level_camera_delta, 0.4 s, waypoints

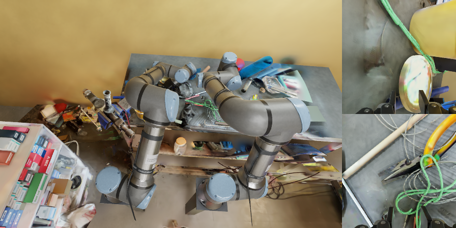R 309 982 742, -2 100 0, -12 0 -99, 39. L -78 1044 769, -72 66 -21, -63 -75 -19, 35. Camera 1088, 2 86 51, 100 -2 0

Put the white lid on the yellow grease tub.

R508507502500496498499 L500500500500500500499
